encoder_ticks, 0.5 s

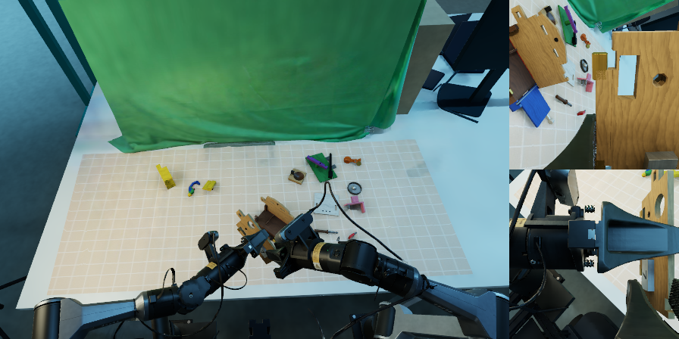R joints 67 64 -66 -5 50 28, 141 -7 309, 35 65 -68, 69 -66 -28, 26. L joints -77 55 -30 -81 -28 5, 190 41 251, 68 -67 -29, -5 -44 90, 85. Camera -112 33 1027, 56 0 -83, -2 -100 -2
2807,2774,1292,1997,2613,2368,26,1176,2679,1712,1125,1725,2101,85

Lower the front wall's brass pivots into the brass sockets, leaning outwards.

2807,2774,1292,1997,2613,2368,26,1120,2622,1741,1076,1654,2087,44
